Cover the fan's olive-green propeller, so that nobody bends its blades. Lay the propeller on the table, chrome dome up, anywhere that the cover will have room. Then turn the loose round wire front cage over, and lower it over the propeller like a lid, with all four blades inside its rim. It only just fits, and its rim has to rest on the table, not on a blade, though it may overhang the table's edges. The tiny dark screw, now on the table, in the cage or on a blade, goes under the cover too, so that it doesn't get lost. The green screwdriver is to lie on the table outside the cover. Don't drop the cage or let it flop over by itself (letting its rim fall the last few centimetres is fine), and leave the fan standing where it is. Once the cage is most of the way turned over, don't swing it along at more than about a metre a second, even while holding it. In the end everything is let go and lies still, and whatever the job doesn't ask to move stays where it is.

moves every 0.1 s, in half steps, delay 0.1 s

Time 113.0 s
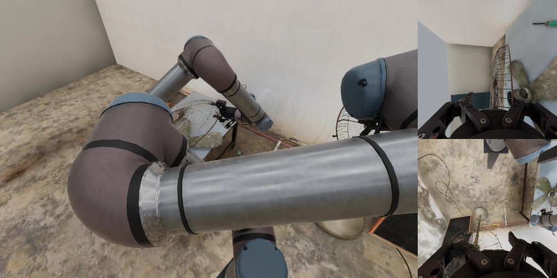C546 R607589333531589532430499571087 L503695506417520551517598489087

L575690530500508500500
L568714528500510500500
L555722524500510500500
L545730520500510500500
L534714514500508500500
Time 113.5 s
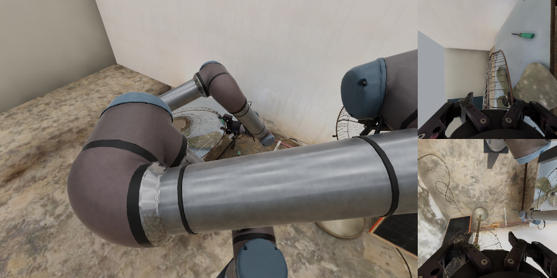C546 R607589333531589532430499571087 L517730511419521556517598488087

L520670509500506500500
L510614504
L503568503
L501536501
L501518501
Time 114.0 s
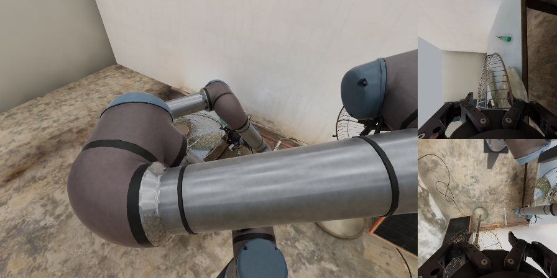C546 R607589333531589532430499571087 L520753513421521558517598488087

L501506501
hold
L500496500
L500494500
L499494501
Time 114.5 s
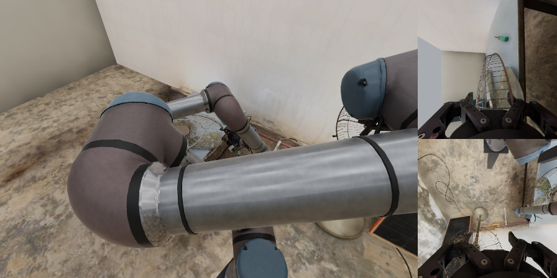C546 R607589333531589532430499571087 L520756513421521558517598488087

L499494501
L501504496496500496500
L504516490494500492500
L504526484492500489500
L507530482489500486500
L510532479489500483500
L511532480489500483500
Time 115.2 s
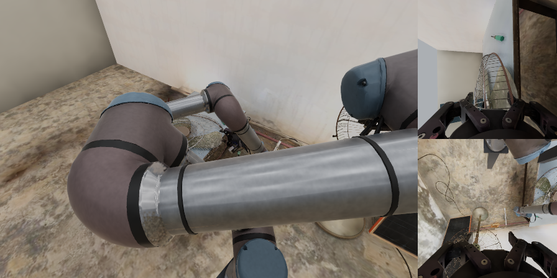C546 R607589333531589532430499571087 L520759511422526557520597484087

L510524484490500487500
L507524490493500490500
L506522494496500493500
L503524497497500494500
L500526497
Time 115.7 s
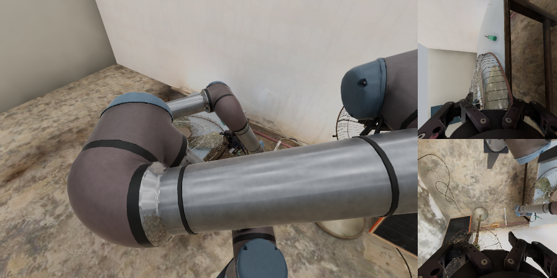C546 R607589333531589532430499571087 L522765509424533556527594480087

L499526499
L499524499
L499522499497500497500
L497520500
L497516500
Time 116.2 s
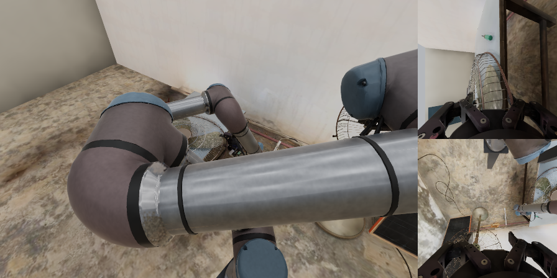C546 R607589333531589532430499571087 L522769509425535556528594479087

L499514501
L499512501
L499510501
L499508501
L497508500
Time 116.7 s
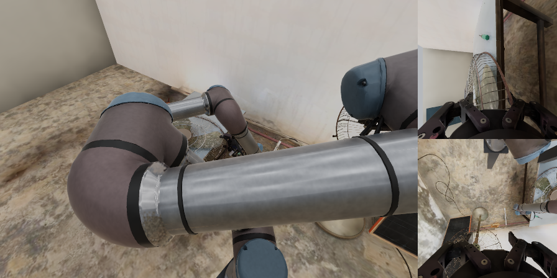C546 R607589333531589532430499571087 L522772509425536556528593478087

L497506500
L497506500499498499500
L497504500
L499504501
L497504503
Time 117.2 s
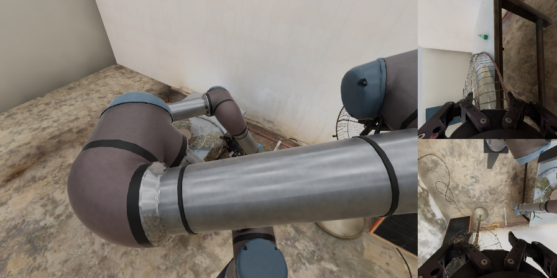C546 R607589333531589532430499571087 L522774509425536556529593478087

L497504503
L496504501
L496504501
L497504500
L497504500
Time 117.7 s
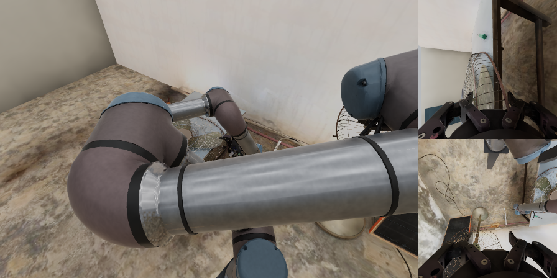C546 R607589333531589532430499571087 L522775509425537555529593478087

hold
L497502500
hold
hold
L497496500
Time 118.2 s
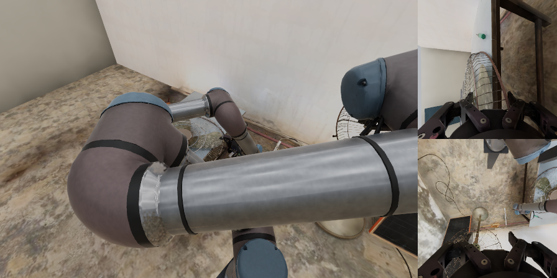C546 R607589333531589532430499571087 L522776509425537555529593478087

L497496500
L497496500
L497496500
L497496500
L497496500
L507494496
L518492490
L528490486
L538488482
L541488479
L541488479
L542488477
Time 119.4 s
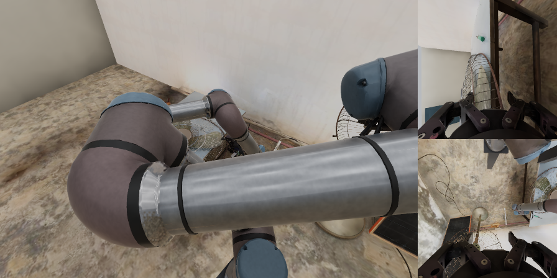C546 R607589333531589532430499571087 L526776507425537555529593478087

L542488477
L535488482
L540474480
L545460477
L561438470
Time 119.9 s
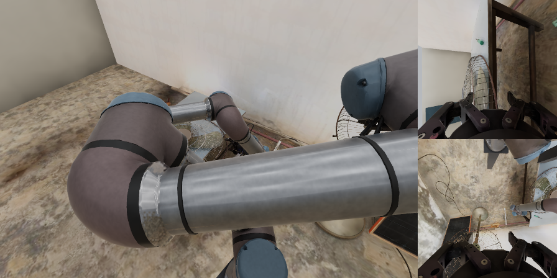C546 R607589333531589532430499571087 L532774504425537555529593478087

L576420463
L582412463
L578414465
L558434473
L540452483
